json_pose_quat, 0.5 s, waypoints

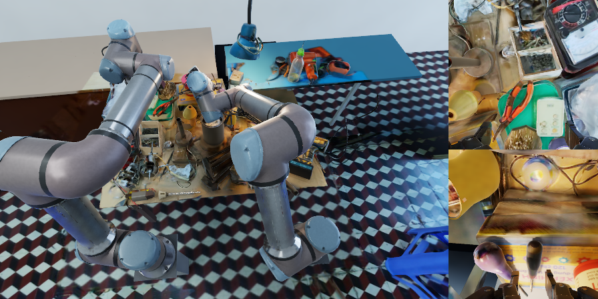R 720 40 173, 64 -14 -76, 4 99 -14, 34. L 634 295 267, 12 -3 -99, 27 96 0, 87. Camera -118 30 1006, 50 -3 -86, -8 -100 -1
{"right": {"position": [0.720, 0.040, 0.173], "rotation": [0.339, -0.003, 0.938, -0.073], "gripper": 0.034}, "left": {"position": [0.634, 0.295, 0.267], "rotation": [0.060, 0.135, 0.989, -0.008], "gripper": 0.087}}

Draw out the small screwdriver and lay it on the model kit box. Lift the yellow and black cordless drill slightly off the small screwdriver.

{"right": {"position": [0.586, -0.078, 0.189], "rotation": [0.306, -0.029, 0.951, -0.038]}, "left": {"position": [0.570, 0.117, 0.243], "rotation": [-0.017, 0.165, 0.986, -0.025], "gripper": 0.088}}
